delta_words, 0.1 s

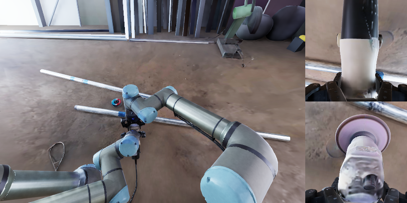R -113 738 438, -3 100 -3, 99 4 16, 68. L -112 764 420, -6 78 63, -100 -1 -9, 59. Camera 971, 0 74 67, 100 0 0

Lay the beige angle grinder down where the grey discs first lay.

R right 0 close 33 L right 0 tipaway 0 close 41
